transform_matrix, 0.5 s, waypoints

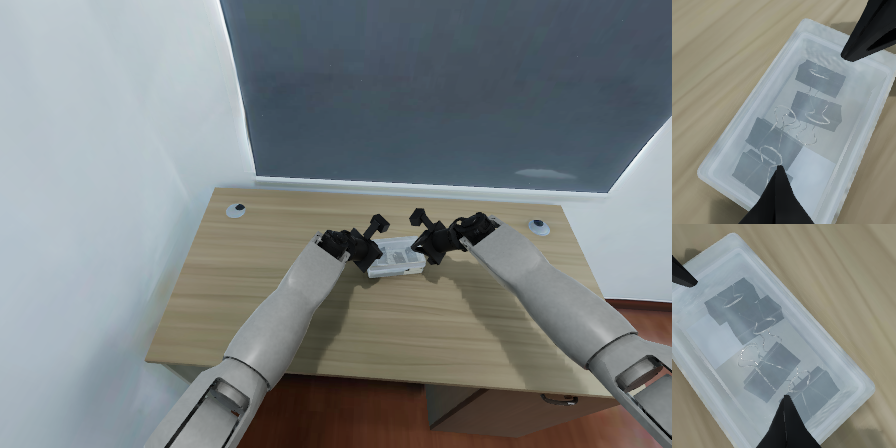R 693 -159 80, 34 51 -79, 83 -56 0, 0. L 683 -48 80, 43 -59 -69, -81 -58 0, 0. Base. Camera 158 62 841, 63 0 -77, 0 -100 0
right matrix: 0.439 0.831 0.341 0.693 0.657 -0.556 0.510 -0.159 0.614 0.000 -0.790 0.080; gripper: 0.000
left matrix: 0.400 -0.812 0.425 0.683 -0.558 -0.584 -0.590 -0.048 0.727 -0.002 -0.687 0.080; gripper: 0.000
base: 0.000 0.000 0.000

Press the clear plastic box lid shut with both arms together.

right matrix: 0.438 0.831 0.343 0.689 0.656 -0.556 0.511 -0.161 0.615 0.002 -0.788 0.071
left matrix: 0.408 -0.809 0.422 0.676 -0.559 -0.587 -0.586 -0.047 0.722 0.003 -0.692 0.064
base: 0.000 0.000 0.001
